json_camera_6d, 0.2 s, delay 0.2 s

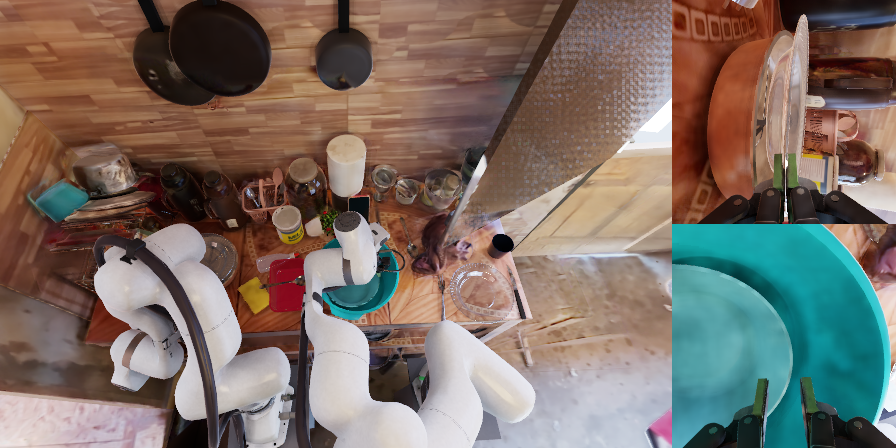R 122 160 1141, 27 49 83, 96 -9 -26, 30. L -502 217 1193, 24 -68 70, 5 -71 -71, 5. Camera 1210, -2 -49 -87
{"right": {"position": [0.122, 0.160, 1.141], "rotation": [0.055, -0.868, 0.494, 0.960, -0.090, -0.264], "gripper": 0.030}, "left": {"position": [-0.502, 0.217, 1.193], "rotation": [-0.970, -0.204, 0.133, 0.052, -0.706, -0.706], "gripper": 0.005}}

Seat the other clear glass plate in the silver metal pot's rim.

{"right": {"position": [0.122, 0.160, 1.141], "rotation": [0.054, -0.868, 0.494, 0.960, -0.090, -0.264], "gripper": 0.030}, "left": {"position": [-0.495, 0.221, 1.195], "rotation": [-0.967, -0.207, 0.150, 0.041, -0.705, -0.708], "gripper": 0.000}}
